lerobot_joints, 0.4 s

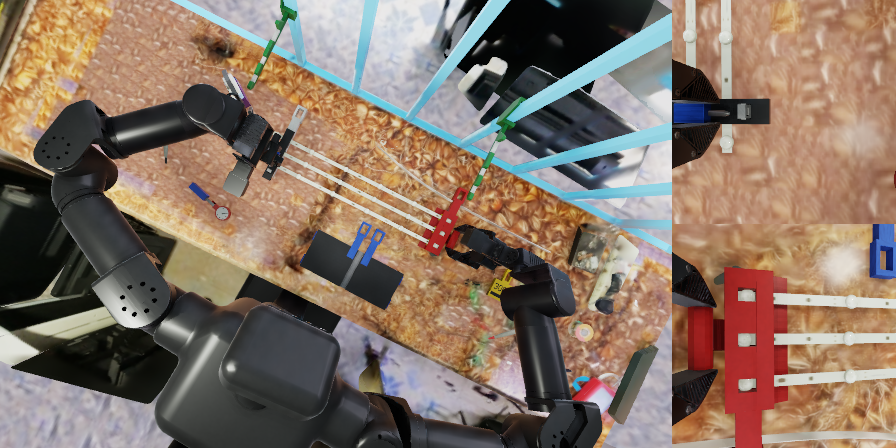R joints 88 -110 -67 -96 -25 10 58, 422 -308 15, -3 35 -94, 100 7 0, 56. L joints -72 70 -81 -110 -21 -45 -77, 346 273 52, 0 -1 -100, -6 100 -1, 18. Camera 295 32 996, -1 -1 -100, 52 -86 0
{"right_j1.pos": 87.6, "right_j2.pos": -110.1, "right_j3.pos": -67.2, "right_j4.pos": -96.4, "right_j5.pos": -25.5, "right_j6.pos": 9.6, "right_j7.pos": 58.1, "right_grip.pos": 54, "left_j1.pos": -72.4, "left_j2.pos": 69.6, "left_j3.pos": -81.4, "left_j4.pos": -110.0, "left_j5.pos": -20.8, "left_j6.pos": -45.0, "left_j7.pos": -77.4, "left_grip.pos": 17}

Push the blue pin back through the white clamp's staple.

{"right_j1.pos": 87.6, "right_j2.pos": -110.1, "right_j3.pos": -67.2, "right_j4.pos": -96.4, "right_j5.pos": -25.5, "right_j6.pos": 9.6, "right_j7.pos": 58.1, "right_grip.pos": 14, "left_j1.pos": -72.0, "left_j2.pos": 69.5, "left_j3.pos": -81.5, "left_j4.pos": -110.0, "left_j5.pos": -21.4, "left_j6.pos": -44.8, "left_j7.pos": -76.8, "left_grip.pos": 0}
